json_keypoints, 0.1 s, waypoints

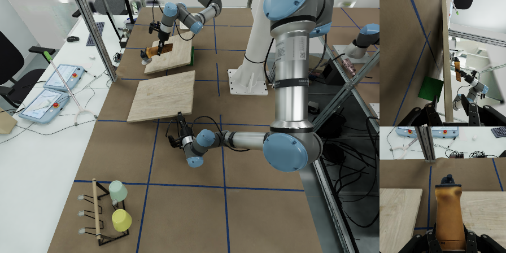R 632 -90 182, 34 -2 -94, -4 -100 0, 55. L 453 431 113, 28 -96 -9, 28 -1 96, 56. Camera 374 1121 1000, 3 -57 -82, -100 -3 -1
{"right": {"points": [591.5, -87.6, 295.3, 633.9, -52.0, 182.4, 631.0, -127.1, 182.6]}, "left": {"points": [419.7, 545.5, 123.6, 463.6, 430.3, 149.6, 442.1, 430.9, 76.2]}}

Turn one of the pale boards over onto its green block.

{"right": {"points": [592.0, -87.5, 295.6, 633.1, -72.3, 182.6, 631.8, -106.7, 182.7]}, "left": {"points": [423.8, 529.3, 122.3, 467.4, 414.0, 148.6, 446.6, 414.9, 74.6]}}
